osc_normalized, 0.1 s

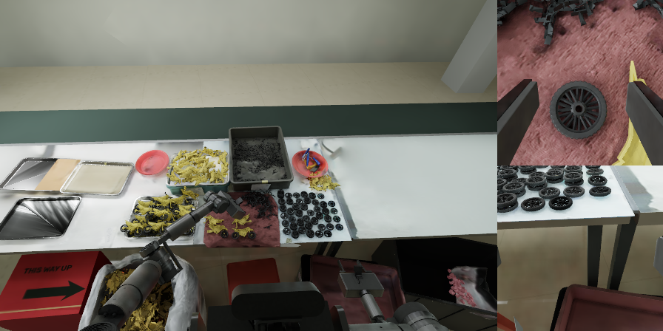R 368 -422 77, 93 -1 -37, -3 -100 -3, 80. L 698 49 45, 33 -46 -83, -83 -56 -2, 46. Camera -98 61 1214, 69 -4 -72, -5 -100 1

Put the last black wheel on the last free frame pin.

[0.000, 0.000, 0.000, 0.000, 0.000, 0.000, -1.00, 0.015, 0.021, 0.011, -0.016, -0.018, 0.082, -0.10]
